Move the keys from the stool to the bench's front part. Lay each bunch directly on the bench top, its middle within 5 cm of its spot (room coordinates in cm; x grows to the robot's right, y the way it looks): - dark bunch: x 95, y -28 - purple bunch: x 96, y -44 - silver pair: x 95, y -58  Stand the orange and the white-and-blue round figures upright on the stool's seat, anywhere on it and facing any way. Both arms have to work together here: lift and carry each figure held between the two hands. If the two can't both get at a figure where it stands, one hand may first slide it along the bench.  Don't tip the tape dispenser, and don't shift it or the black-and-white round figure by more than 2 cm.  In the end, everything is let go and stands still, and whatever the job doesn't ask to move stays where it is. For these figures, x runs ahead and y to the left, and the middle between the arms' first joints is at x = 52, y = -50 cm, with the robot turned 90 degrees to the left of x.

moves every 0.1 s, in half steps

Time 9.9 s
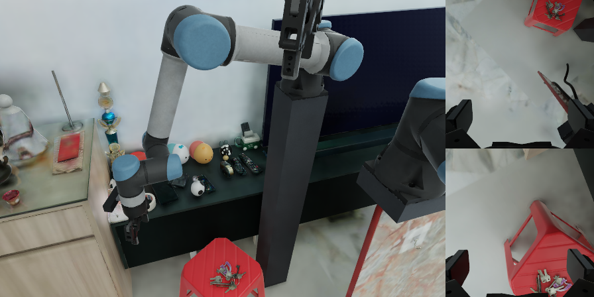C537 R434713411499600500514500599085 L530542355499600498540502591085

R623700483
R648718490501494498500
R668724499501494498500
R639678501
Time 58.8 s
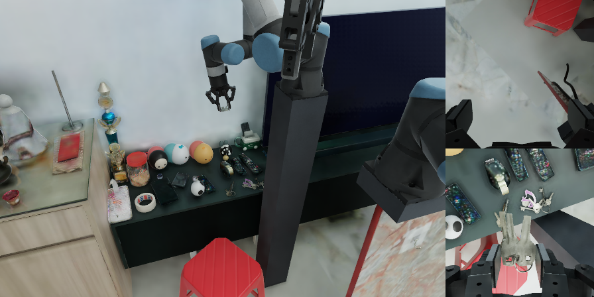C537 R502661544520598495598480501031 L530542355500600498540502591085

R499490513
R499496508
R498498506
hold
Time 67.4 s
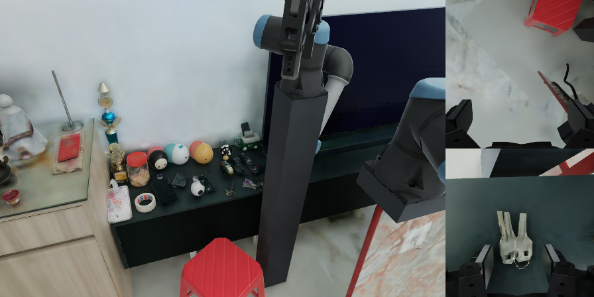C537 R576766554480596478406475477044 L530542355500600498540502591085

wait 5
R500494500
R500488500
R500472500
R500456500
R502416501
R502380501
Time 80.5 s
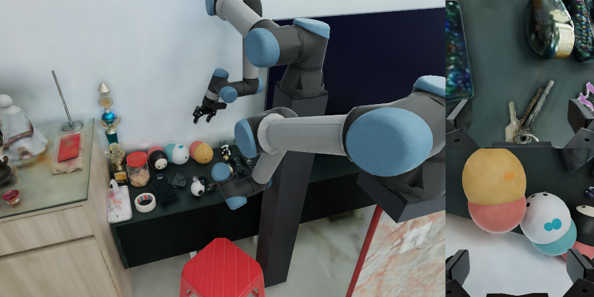C537 R468713594462593496433470432085 L503755524505578562590469531085

R446558468500494504500
R474532480
R488518488
R495510491
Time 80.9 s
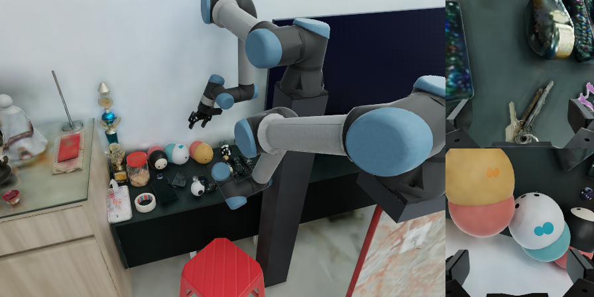C537 R464718591461592496435469431085 L502755524505578562590469531085

R499508493
R500506496
R502504496
hold
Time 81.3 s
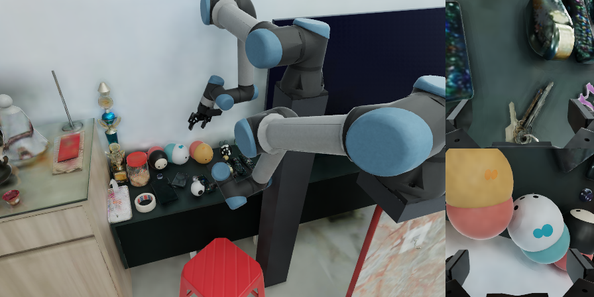C537 R463718591461592495435469431085 L502755524505578562590469531085

hold
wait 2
R500510504 L500500500500500500492
R499522506 L500500500500500500492
R498534510 L500500500500500500492
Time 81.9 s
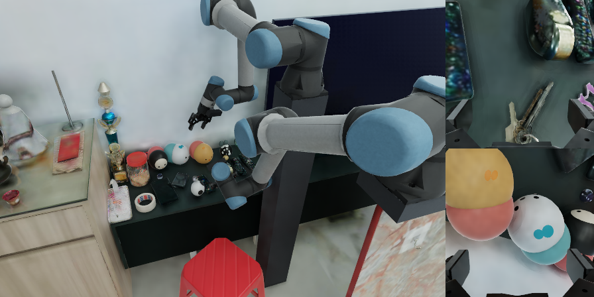C537 R463720591461592495435469431085 L502755524505578562590469531082

R499542513
R499546513500498500500
R499548513
R500544511
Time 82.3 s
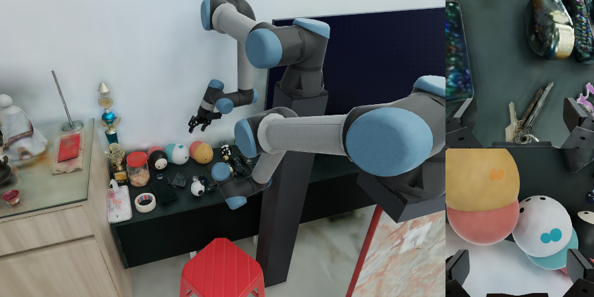C537 R463725592461592495435469430085 L502755524505578562590469531077

R500544511 L500500500500500500492
R500544511 L500500500500500500492
R499546513 L500500500500500500492
R499548513
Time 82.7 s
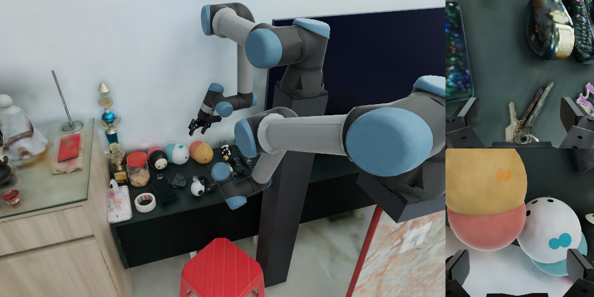C537 R463730593461592495435469430085 L502755524505578562590469531071

R499548513500498500500
R499548513
R500544511
R500544511 L500500500500500500492
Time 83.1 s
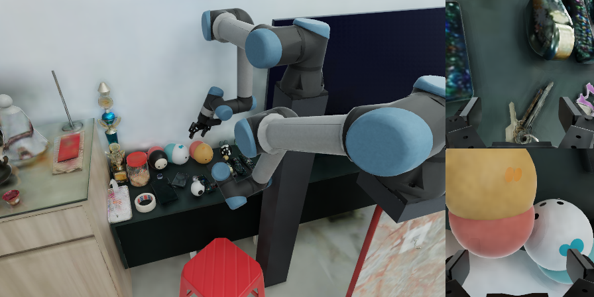C537 R463736595461592495436469430085 L502755524505578562590469531069

R500546511 L500500500500500500492
R500548511 L500500500500500500492
R500548511
R500546511500498500500
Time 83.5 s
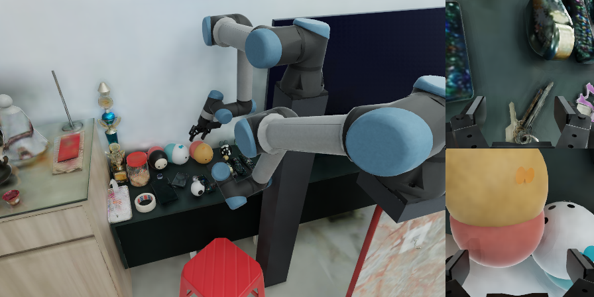C537 R462741596461592495436469430085 L502755524505578562590469531061

R500544509
R499540508
R499536506 L500500500500500500492
R500532504 L500500500500500500492
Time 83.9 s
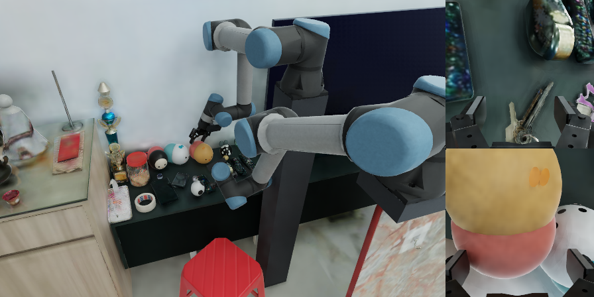C537 R462746597461592495437469429085 L502755524505578562590469531061

R501530503 L500500500500500500492
R501528503
R501524503
R501522503
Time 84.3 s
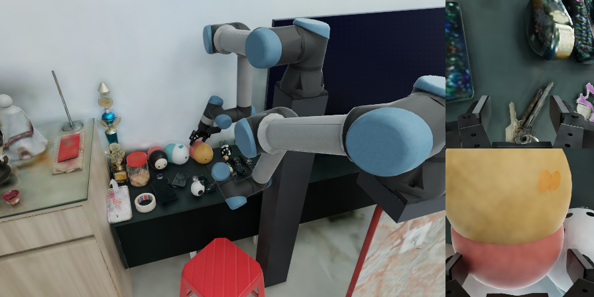C537 R462749597461592495437469429085 L502755524505578562590469531053

R501520503
R501518503
R502516501
R502516501
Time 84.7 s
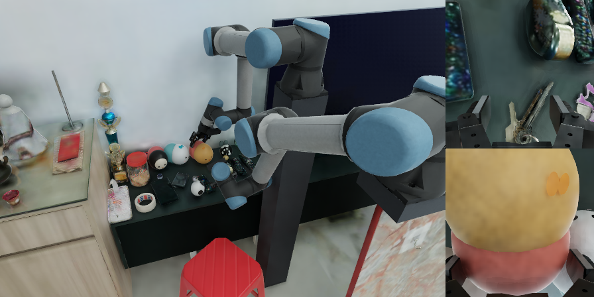C537 R462751597461592495437469429085 L502755524505578562590469531053

R502514501
R501512503
R501512503
R501510503
